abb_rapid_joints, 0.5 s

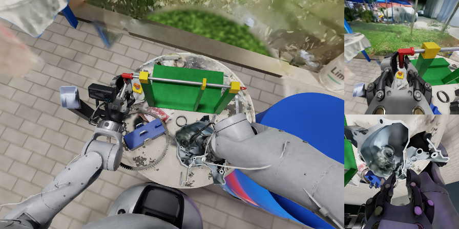R joints 55 -80 -62 -112 152 36 -4, 331 -97 112, -6 12 -99, -77 -64 -3, 27. L joints 92 -64 -68 -128 80 37 -19, 467 222 224, 100 8 0, 8 -100 1, 14. Camera 233 -4 805, 27 8 -96, 28 -96 0
T_ROB_R: MoveAbsJ [54.5,-80.2,-62.5,-111.6,152.0,36.3,-3.6], vmax, fine, tool0;
T_ROB_R: g_MoveTo 27.1;
T_ROB_L: MoveAbsJ [91.9,-63.7,-68.2,-128.1,80.3,36.9,-18.6], vmax, fine, tool0;
T_ROB_L: g_MoveTo 14.3;

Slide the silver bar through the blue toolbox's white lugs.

T_ROB_R: MoveAbsJ [51.6,-69.2,-60.5,-109.7,143.9,36.6,10.4], vmax, fine, tool0;
T_ROB_R: g_MoveTo 27.7;
T_ROB_L: MoveAbsJ [101.8,-58.1,-82.3,-130.1,68.1,30.3,-11.5], vmax, fine, tool0;
T_ROB_L: g_MoveTo 0.0;
